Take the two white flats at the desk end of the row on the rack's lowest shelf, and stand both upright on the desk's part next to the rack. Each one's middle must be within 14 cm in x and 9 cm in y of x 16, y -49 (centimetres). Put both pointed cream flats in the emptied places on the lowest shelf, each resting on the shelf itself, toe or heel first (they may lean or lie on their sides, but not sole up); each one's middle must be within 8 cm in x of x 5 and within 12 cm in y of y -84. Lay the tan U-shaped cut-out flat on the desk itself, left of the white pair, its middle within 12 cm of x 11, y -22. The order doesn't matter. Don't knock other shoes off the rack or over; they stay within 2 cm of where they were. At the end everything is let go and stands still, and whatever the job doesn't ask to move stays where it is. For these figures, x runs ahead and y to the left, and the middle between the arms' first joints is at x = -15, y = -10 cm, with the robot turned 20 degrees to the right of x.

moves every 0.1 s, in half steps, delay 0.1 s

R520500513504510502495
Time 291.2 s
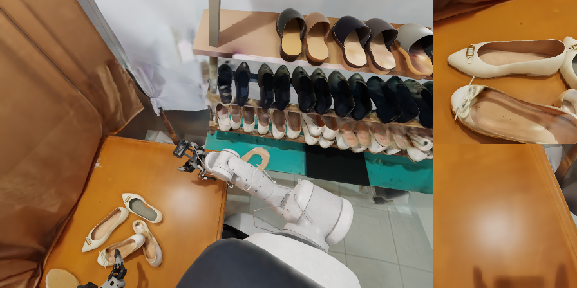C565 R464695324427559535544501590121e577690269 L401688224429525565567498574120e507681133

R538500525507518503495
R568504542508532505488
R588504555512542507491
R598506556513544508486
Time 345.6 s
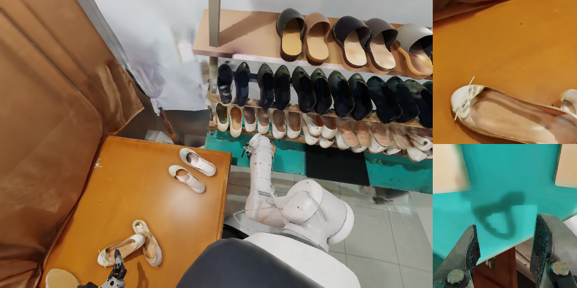C565 R564771343502600503570500429050e550690266 L401688224429525565567498574120e507681133

R587498487501496497514
R563498490502496499514e559506488
R550496496502498499508e558504486
R529498498
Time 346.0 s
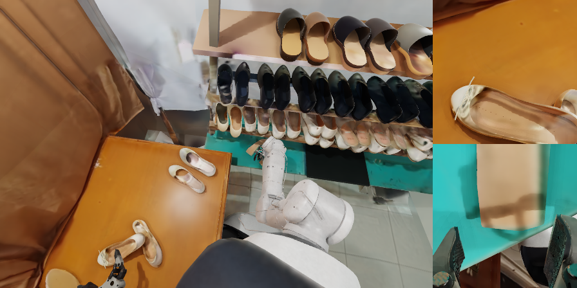C565 R578771341503600503572500430069e558691264 L401688224429525565567498574120e507681133

R511496502
R498498504
R498498504
R498498504
R498498504
R499498503
R499498503
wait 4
R502502506498502501500
R500506512498504501500
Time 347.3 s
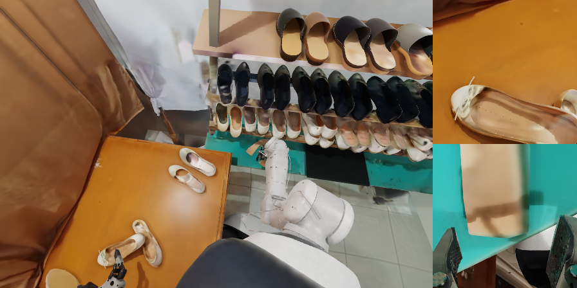C565 R579771341504600503572499430069e562692264 L401688224429525565567498574120e507681133

R498506508
R499508506498504504500e524500511
R503510508496504505500e529498515
R510508505
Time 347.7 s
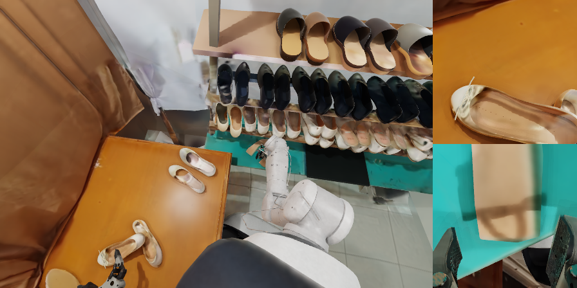C565 R578772343501600502570501428069e563691266 L401688224429525565567498574120e507681133

R503508501
R499510498
R499510498
R498508501e514500500
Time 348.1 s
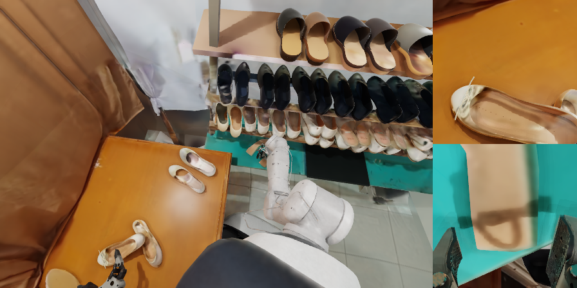C565 R579774343501600501570500428069e565691268 L401688224429525565567498574120e507681133

R498508501e514500500
R505510497
R502510496
R501510497
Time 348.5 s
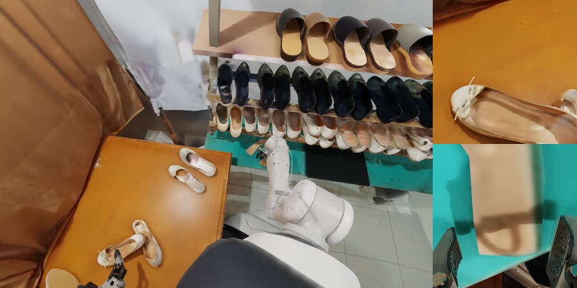C565 R579775344501600501570500428069e567691268 L401688224429525565567498574120e507681133

R500500500
R500500500
R502504499
hold
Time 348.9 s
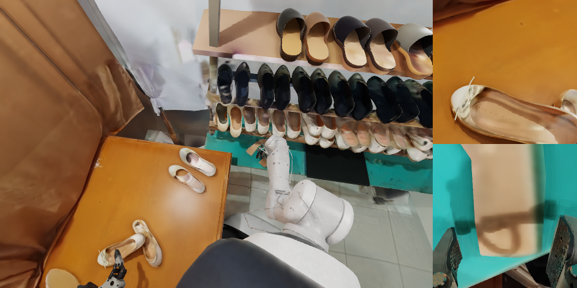C565 R579775345501600501570500428069e567691268 L401688224429525565567498574120e507681133

R499502498502500499460
R499502498502500499460
R499502496500500500460
R499504496498500501460
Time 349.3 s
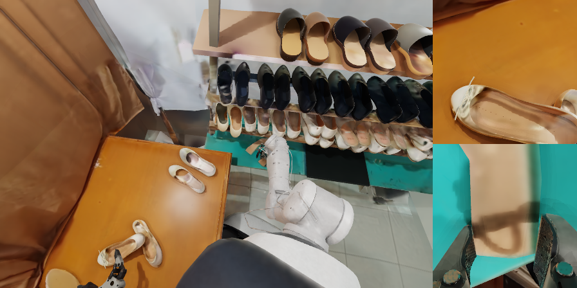C565 R579774345501600502570501428047e567691269 L401688224429525565567498574120e507681133

R499504496498500501460
R499504496498500501460
R501504494
R501504494
R499504496
R499504496
R499504496
R499504496
R501504494
R501504494
R500500486
R500496478
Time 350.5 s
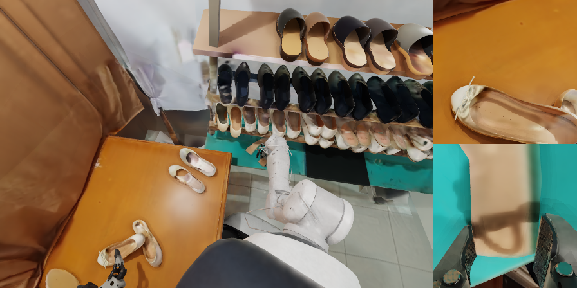C565 R579774345501600502570501429047e567691267 L401688224429525565567498574120e507681133

R502496458500478500490
R502498448501456497490
R502500437499448498490
R502500437499448498490e553490439
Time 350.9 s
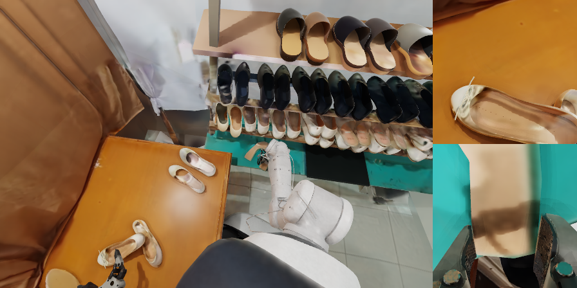C565 R579774337501600502583500444047e570691260 L401688224429525565567498574120e507681133

R505500445499454498490e553488446
R506500451499458498490
R503498465500470500490
R503500475502480499490
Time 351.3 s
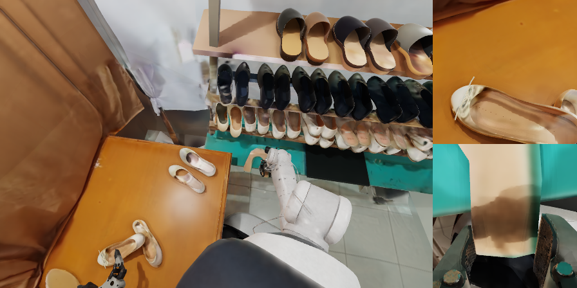C565 R579774326501600501597500475047e578689250 L401688224429525565567498574120e507681133

R500500488502490499520
R499500496500496500520e515496497
R500498500500498500518e513496501
R502498503
